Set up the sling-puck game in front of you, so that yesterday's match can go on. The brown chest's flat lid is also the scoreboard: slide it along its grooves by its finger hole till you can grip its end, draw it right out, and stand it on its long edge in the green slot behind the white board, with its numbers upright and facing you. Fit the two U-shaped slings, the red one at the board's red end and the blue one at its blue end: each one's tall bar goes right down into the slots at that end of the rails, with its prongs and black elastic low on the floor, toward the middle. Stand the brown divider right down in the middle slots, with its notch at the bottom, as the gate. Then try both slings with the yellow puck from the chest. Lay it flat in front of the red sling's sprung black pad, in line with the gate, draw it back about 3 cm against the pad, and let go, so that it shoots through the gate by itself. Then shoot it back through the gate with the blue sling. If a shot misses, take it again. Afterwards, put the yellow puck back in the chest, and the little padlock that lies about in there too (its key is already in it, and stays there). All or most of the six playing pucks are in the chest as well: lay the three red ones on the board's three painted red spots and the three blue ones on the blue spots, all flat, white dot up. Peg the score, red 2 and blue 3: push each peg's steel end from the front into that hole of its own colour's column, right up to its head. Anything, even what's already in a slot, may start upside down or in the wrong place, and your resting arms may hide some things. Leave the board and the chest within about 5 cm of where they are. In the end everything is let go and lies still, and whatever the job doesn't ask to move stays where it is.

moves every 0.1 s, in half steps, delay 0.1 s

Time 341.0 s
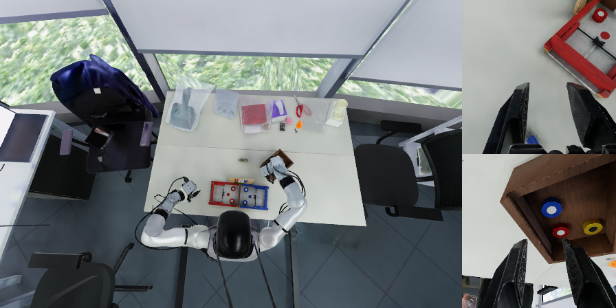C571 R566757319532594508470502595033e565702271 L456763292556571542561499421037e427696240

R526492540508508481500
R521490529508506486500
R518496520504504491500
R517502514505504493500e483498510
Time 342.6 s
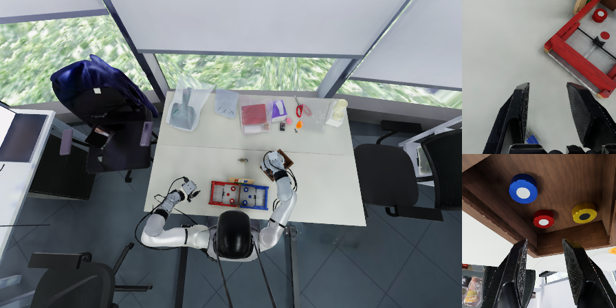C571 R571761326543590510474502597033e557706276 L456763292556571542561499421037e427696240

R505492506
R505492503
R505492503
R505492503
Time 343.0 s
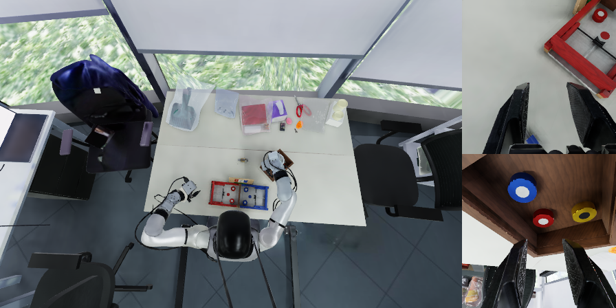C571 R571761326543590510474502597033e557706276 L456763292556571542561499421037e427696240

R504492505
R504492505
R504492505
R502492504
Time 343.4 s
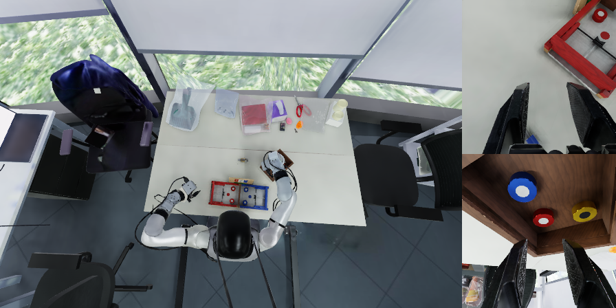C571 R571761326543590510474501597033e557706276 L456763292556571542561499421037e427696240

R502492504
R502492504
R502492504
R502492504
R502494504
R503496502
R502496501
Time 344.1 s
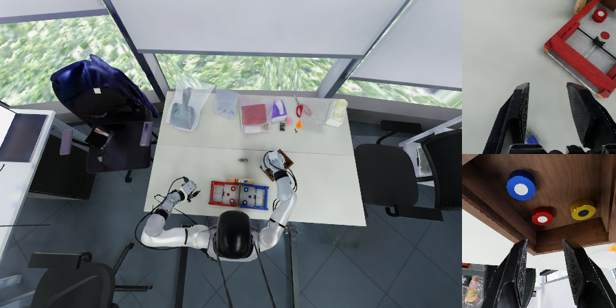C571 R571760326544589511475501597033e557706277 L456763292556571542561499421037e427696240

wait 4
R508516503
R512530504
R513538502
R509528501
R509522501
